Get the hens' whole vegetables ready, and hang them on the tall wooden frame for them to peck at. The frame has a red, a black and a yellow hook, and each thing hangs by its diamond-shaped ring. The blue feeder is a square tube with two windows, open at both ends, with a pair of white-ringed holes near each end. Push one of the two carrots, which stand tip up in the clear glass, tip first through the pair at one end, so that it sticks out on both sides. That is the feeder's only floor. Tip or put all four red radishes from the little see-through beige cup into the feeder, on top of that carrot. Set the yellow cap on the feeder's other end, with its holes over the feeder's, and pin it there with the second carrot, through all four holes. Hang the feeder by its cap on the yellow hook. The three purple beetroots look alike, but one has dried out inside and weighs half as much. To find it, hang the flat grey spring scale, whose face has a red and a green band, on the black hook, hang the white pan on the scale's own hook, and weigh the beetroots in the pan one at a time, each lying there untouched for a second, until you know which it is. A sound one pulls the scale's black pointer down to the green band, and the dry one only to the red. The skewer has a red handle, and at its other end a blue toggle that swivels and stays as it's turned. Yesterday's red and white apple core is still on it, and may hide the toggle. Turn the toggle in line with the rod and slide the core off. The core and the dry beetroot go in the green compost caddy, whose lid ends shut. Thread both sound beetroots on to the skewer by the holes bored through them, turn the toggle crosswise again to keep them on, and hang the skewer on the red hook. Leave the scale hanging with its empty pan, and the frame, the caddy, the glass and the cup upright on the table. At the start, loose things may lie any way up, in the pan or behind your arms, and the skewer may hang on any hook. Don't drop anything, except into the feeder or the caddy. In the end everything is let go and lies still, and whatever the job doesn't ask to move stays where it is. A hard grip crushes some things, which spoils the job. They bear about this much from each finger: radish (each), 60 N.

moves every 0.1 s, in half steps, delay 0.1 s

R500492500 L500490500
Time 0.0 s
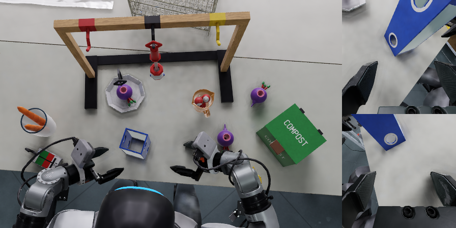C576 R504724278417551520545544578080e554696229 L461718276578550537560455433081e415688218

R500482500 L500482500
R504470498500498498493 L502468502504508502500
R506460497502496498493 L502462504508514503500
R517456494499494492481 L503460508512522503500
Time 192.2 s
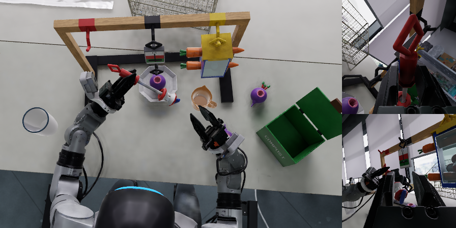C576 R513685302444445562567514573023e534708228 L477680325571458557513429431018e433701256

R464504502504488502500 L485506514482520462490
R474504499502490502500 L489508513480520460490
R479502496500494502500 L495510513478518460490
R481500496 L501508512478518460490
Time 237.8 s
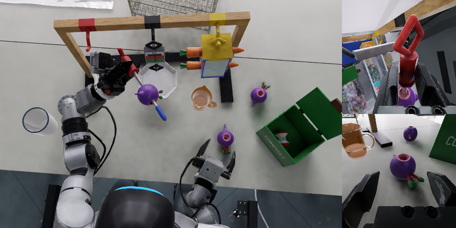C576 R535723286546525585588499453070e532703206 L479666325572438531441422479018e443691273

R517516524
R512514515
R509512513
R510510515
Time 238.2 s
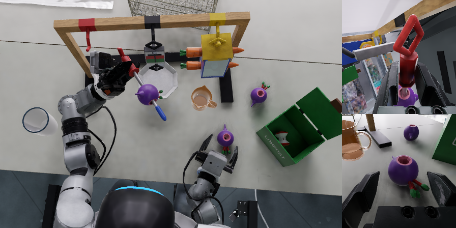C576 R537725290546526585588498453070e533704209 L479666325572438531441422479018e443691273

R510508517
R510510515
R510508515
R509508513
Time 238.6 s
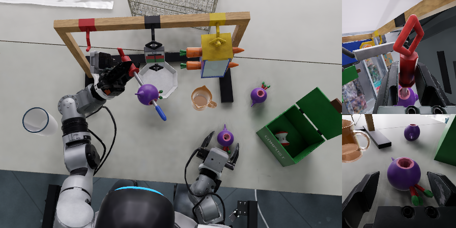C576 R538726292546526585588498453070e533705211 L479666325572438531441422479018e443691273

R507506509
R505504506
R502504504
R502502504
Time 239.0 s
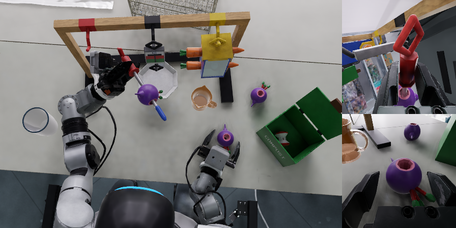C576 R539727293546526585588498453070e533705212 L479666325572438531441422479018e443691273

R502502504500500502460
R503500506500500504460
R502502504500500502460
R502502502500500500460
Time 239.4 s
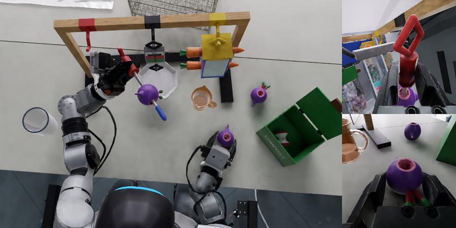C576 R539727294545527585588499453047e533705212 L479666325572438531441422479018e443691273

R500502500500500500460
R500502500498500500460
hold
hold
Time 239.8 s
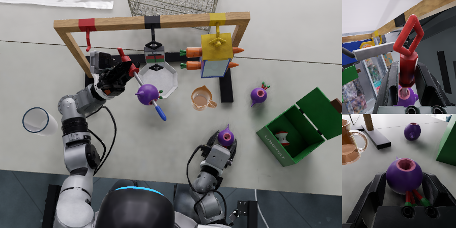C576 R539727294545527585588499453047e533705213 L479666325572438531441422479018e443691273

hold
hold
R500492498
R500484498
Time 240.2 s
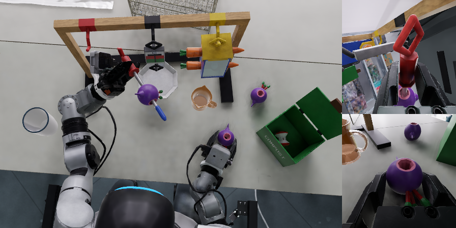C576 R539727294545527585588499453047e534705213 L479666325572438531441422479018e443691273

R496470498500496502490
R496458500504494504490
R488450503503484510490
R482448504503478514490
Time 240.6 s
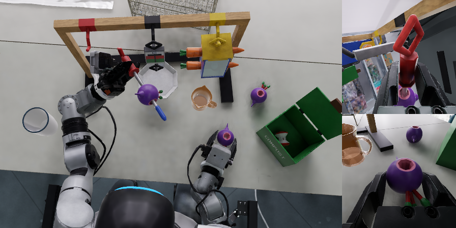C576 R538723294542529586590500456047e535704212 L479666325572438531441422479018e443691273

R471446509504470516490
R461448512504466518490 Le488500497
R450448523504462516490 Le488500497
R439446532504462516490
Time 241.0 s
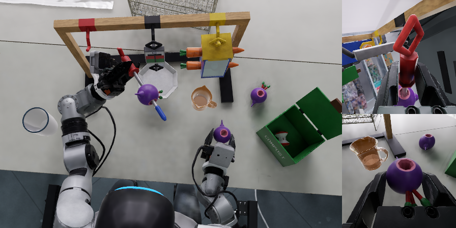C576 R533715295523533592596508473047e541702212 L479666325572438531442422479018e443691273

R454460525503474512490
R452470525501478506490 L490498499502496502490
R447472532500480502490 L481498496502494504490
R444470538502480502490 L479496494504494504490
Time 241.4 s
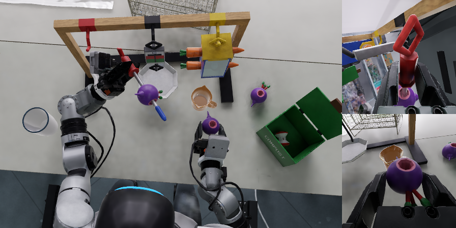C576 R524709300505533594599514490047e543703220 L479666325572438531442422478018e442692273

R439480534500484500490 L465492490506490503490
R437488537498488496490 L452490487509484505490
R436490539497490494490 L444486486511482505490
R435496537495494490490 L436480486513480505490
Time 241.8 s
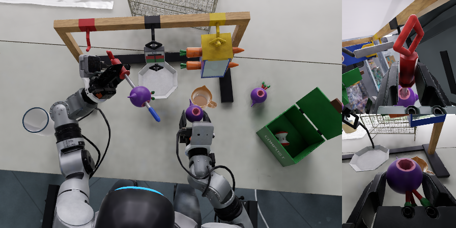C576 R514704306495531595599514500047e541705231 L474666323572439534445421474018e440694270

R433500537495496488490 L428480487511476507490
R433502537497498488490 L424480486511476505490
R444506538499500486490 L421476492510474503490
R452506541499504486490 L419474498510474503490
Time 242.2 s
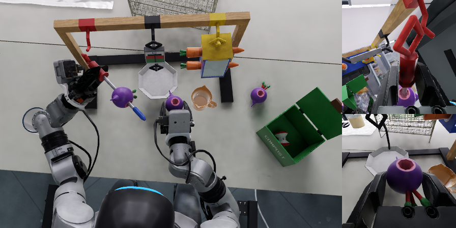C576 R500704313492535593600508506047e532705245 L460663321568439540453421460018e434695266

R458504541501504488490 L424476502508474503490
R468504543501504490490 L422478508506472499490
R481504546503504492490 L419480514502470498490
R483502546504504496490 L419482518500472496490
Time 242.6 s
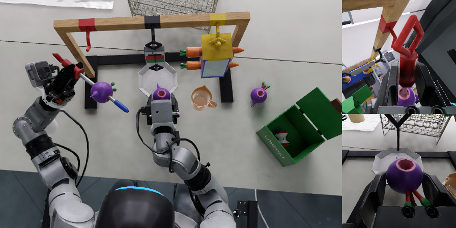C576 R492706320495537593600501505047e525704251 L447658322562437547461423449018e429693264

R489500547 L418486523495472494490e484482506
R495498549 L420492526493474491490e487482507
R501496546 L426494526491476493490
R502492536 L452502519492484497490
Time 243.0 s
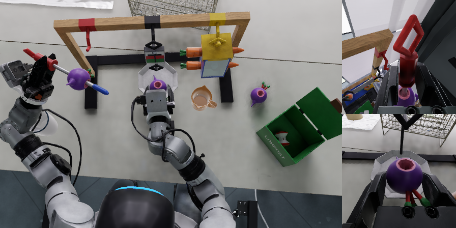C576 R490709326496538592600498505047e523701256 L433655325550435557466424444018e426691265

R501490530506502501490 L459498516494486497490
R499486530506502501490 L463500516494488497490
R501484530506502501490 L461500516494486497490
R501484526506502501490 L467500513494488497490
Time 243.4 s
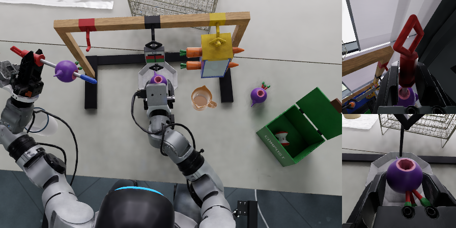C576 R490711330497539592600498504047e522700258 L426656328543436564468423445018e424688265

R500484522506502501490 L473498509496490498490
R500482520508502503490 L479498508496494500490
R498480520508502503490 L481498506498494500490e499490508
R498478520508502501490 L483500508496494500490e499490508
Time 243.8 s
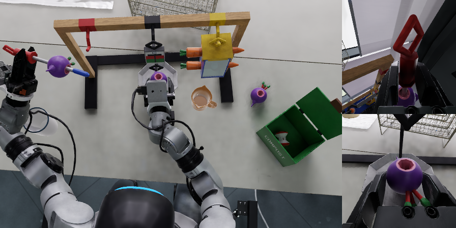C576 R490712332497539592600499504047e522699259 L422656330539436567468423445018e423687265

R500478520508502501490 L483502506496494498490
R500478518508502501490 L483508506492496501490
R500478516508500501490 L488502503496496502490
R499478514508500501490 L494500503
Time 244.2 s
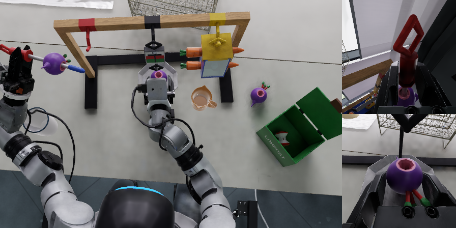C576 R490712334497539592600499504047e521698260 L419656330536437569468422446018e423686266

R499476512508500501490
R499476512508502501490
R501476512508502501490
R501476510508502501490
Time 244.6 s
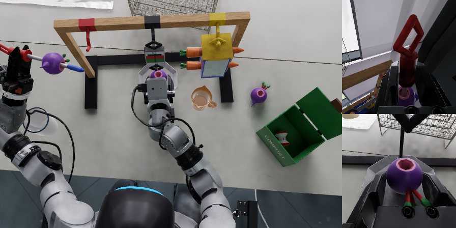C576 R490712334496539592600499505047e521698260 L419656330535437569468422446018e423686266

R499482508506502501490
R498488504
R498492502
hold
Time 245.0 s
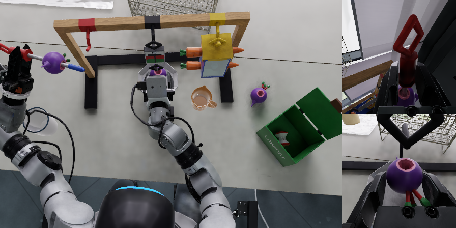C576 R490709336497536593600499504047e521698261 L419656331536438570469422446018e423686266

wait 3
R500504500
R498510498
R498522496
R495534492
R497528494
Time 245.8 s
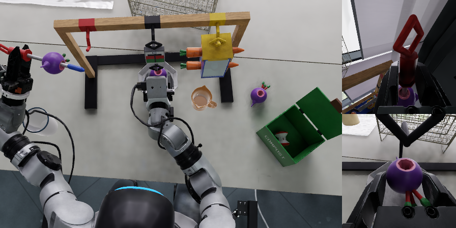C576 R490711335497535594600499503047e521698260 L419656331536438570469422446018e423686266

R496526496
R498526496
R500526496
R500520496
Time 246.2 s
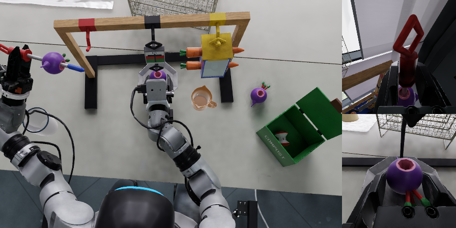C576 R490714335498535594600499503047e520699259 L419656331536438570469422446018e423686266

R498518496
R498516496498498500514
R498514496
R500512496498498498496
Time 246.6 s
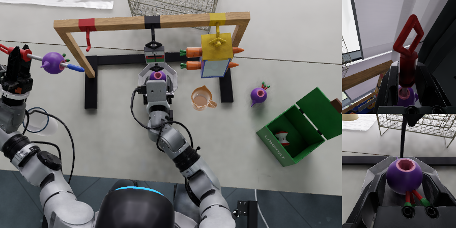C576 R490715335497535594600500503053e520699259 L419656331536438570469422446018e423686266

R502512496496500498489
R500512496496500498494
R502512496
R500510496
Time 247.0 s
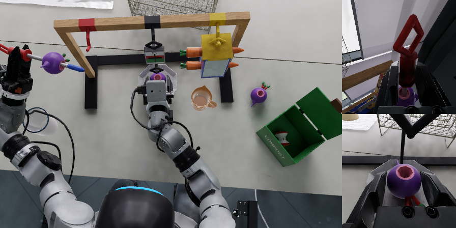C576 R490716335497535594600499503048e520699258 L419656331536438570469422446018e423686266

R500506496
R500504498500500500519
R500502498500498500519
R500500500500500500510
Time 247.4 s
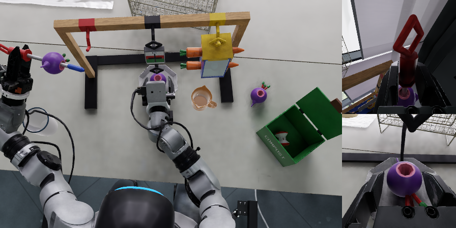C576 R490717335497536593600499503060e520700258 L419656331536438570469422446018e423686266

hold
hold
hold
R498496500500500502512
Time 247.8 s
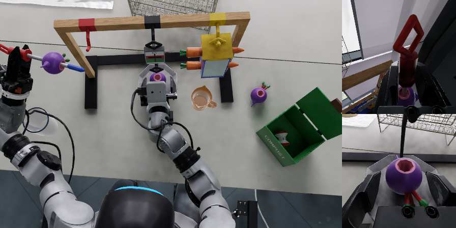C576 R490717335497536593600499504065e520700258 L419656331536438570469422446018e423686266

R498496500500500502512
R498490500500500500507
R500486500
R500484500
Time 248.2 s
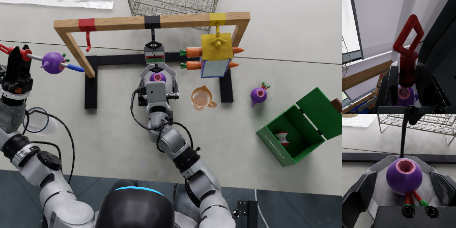C576 R490717335497536593600499504077e520700258 L419656331536438570469422446018e423686266

R500484502
R502490502
R502494502
R502496502
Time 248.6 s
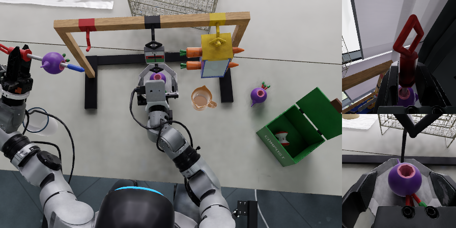C576 R489715335497536593600499504077e520699259 L419656331536438570469422446018e423686266

R504498502
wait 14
R498502500500496500500
R498506502500492500500
R496508502500488502500
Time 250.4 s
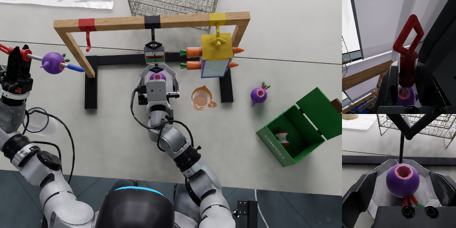C576 R490715335497536593600499504077e521699259 L419656331536438570469422446018e423686266

R494512501500486502500
R496514500500488500500
R496516498498490500500
R498516498498494500500
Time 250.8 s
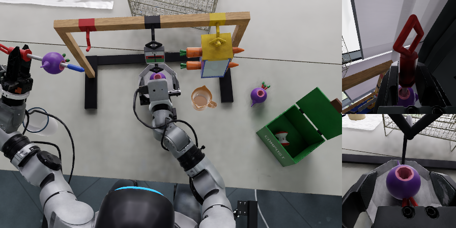C576 R489715336490535593599499511077e523699259 L419656331536438570469422446018e423686266

R500512498
R502510496
R504510496
R502510498498500498460
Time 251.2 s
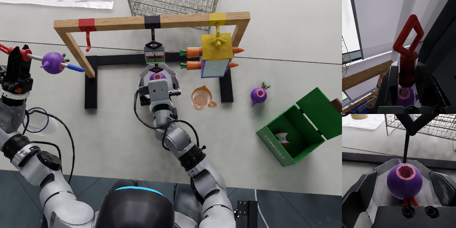C576 R489716336488535593599499513077e523699259 L419656331536438570469422446018e423686266

R500504498498500500460
R500504498498500500460
R500502500500500500460
R500500500500500500460
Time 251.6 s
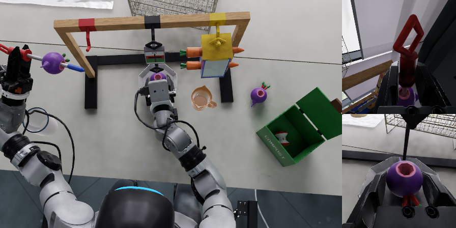C576 R489717335488536593599499513047e524699259 L419656331536438570469422446018e423686266

R500500500500500500460
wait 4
R500496500
R500490500
R500478500
R500466500
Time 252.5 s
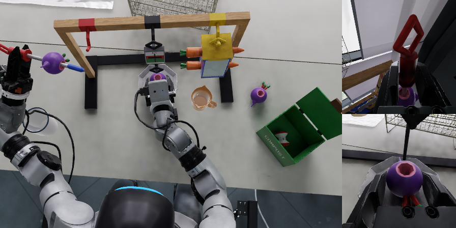C576 R489716335488537592599499514047e524699259 L419656331536438570469422446018e423686266

R501458492
R502454484
R504460463
R507472447
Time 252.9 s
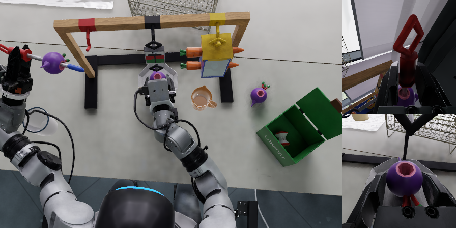C576 R490711333488536592599499513047e525699258 L419656331536438570469422446018e423686266

R509480431
R510480425
R505484447
R509484453
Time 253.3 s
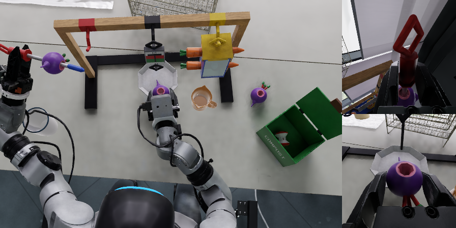C576 R492709321488537592599500513047e528703252 L419656331536438570469422446018e423686266

R521490452500502500490
R543494447498504500490
R558492456498506500490
R573490466498510500490
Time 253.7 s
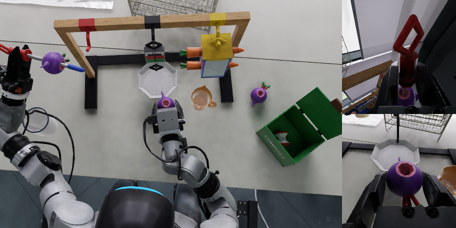C576 R497708313490538592599499511047e532705246 L419656331536438570469422446018e423686266

R573488470496510502490
R564488477496508502490
R568488479496508500490
R572488480494510501490
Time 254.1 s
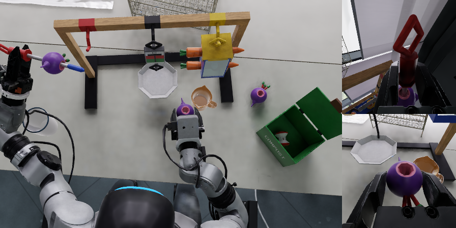C576 R510706308495540592600500505047e539705240 L419656331536438570470422446018e423686266

R576486480494510501490
R577486482492510503490
R581484482492512503490
R581484484492512503490
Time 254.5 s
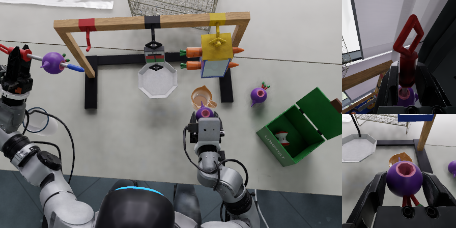C576 R523704305501544590600500499047e545702236 L419656331536438570470422446018e423686266

R581484484492512503490
R583484485492512503490
R581486488490512503490
R583486487488514503490e531470485
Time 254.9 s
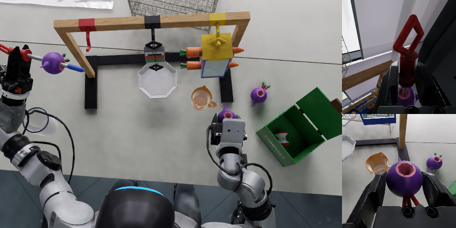C576 R537701302507547588600501492047e553697232 L419656331536438570470422446018e423686266

R585488487488516505490e529470485
R587490487488516505490
R589490487488518503490
R589490487486518503490
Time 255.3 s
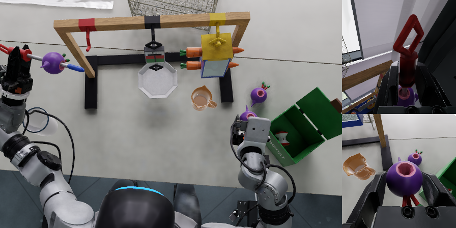C576 R551699300513553584599501484047e558692229 L419656331536438570470422446018e423686266

R589492485486518505490
R589498483484520506490
R590504481484522506490
R587504481484522504490
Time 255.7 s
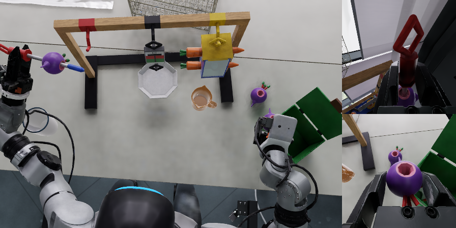C576 R564698298520560577597502474047e562686228 L419656331536438570470422446018e423686266

R580512480486520503490
R572518480486520501490
R561518484488518501490
R549512485492514499490e509480493
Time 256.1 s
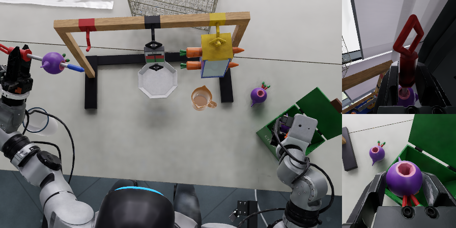C576 R575701295525567570594503465047e563683228 L419656331536438570470422446018e423686266

R537512490494510499490e505486491
R531510493496508498490
R526510495498508498490
R523506494500508498490
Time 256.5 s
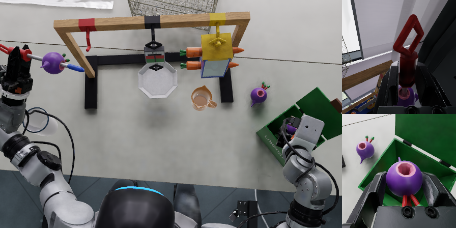C576 R579705294526571566592502461047e564682227 L419656331536438570470422446018e423686266

R523506494500508498490
R519510494498506498490
R516510496
R514508497
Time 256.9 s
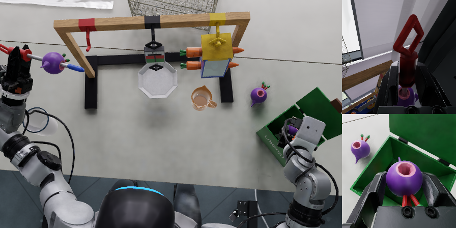C576 R581707294528571564591501459047e564682227 L419656331536438570470422446018e423686266

R514500497
R514496497
R514496497500504498520
R514494497502504498520
